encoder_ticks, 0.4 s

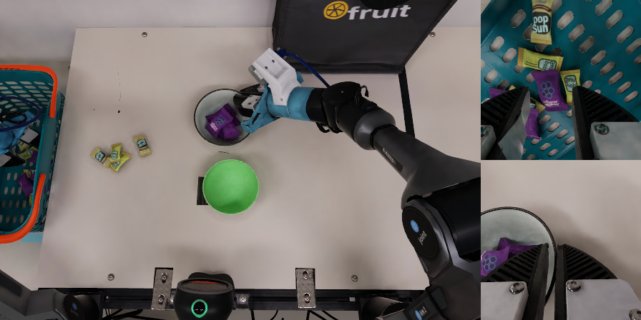R joints 16 114 -66 80 31 -95, 429 -23 202, 39 65 -65, 76 -63 -18, 7. L joints 31 131 -82 0 43 -14, 356 508 56, 4 3 -100, 73 -69 1, 38. Camera 109 -25 847, 27 1 -96, 0 -100 -1
2226,3346,1294,2959,2401,968,7,2396,3539,1110,2045,2534,1889,38

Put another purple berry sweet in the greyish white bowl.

2226,3346,1294,2959,2401,968,0,2405,3583,1160,2044,2410,1765,37
